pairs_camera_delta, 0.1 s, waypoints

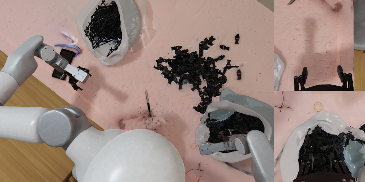R 375 218 1027, -1 18 98, -27 -95 17, 38. L -245 -46 1090, 43 41 80, -50 85 -17, 70. Camera 1194, 0 -18 -98

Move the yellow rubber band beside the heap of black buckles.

R: position x=-55 y=+21 z=+12 rotation rx=-0.3 ry=-0.6 rz=-5.5 grip=+1 | L: position x=+0 y=-1 z=+0 rotation rx=+0.0 ry=-0.1 rz=-0.1 grip=+1
